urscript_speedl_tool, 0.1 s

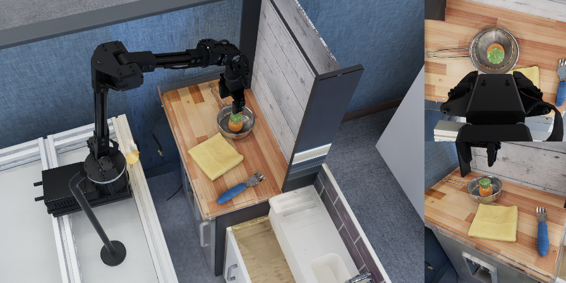R 48 837 659, 2 100 -1, 49 -1 -87, 48. Camera 959, 0 84 54, 100 0 0

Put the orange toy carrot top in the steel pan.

halt
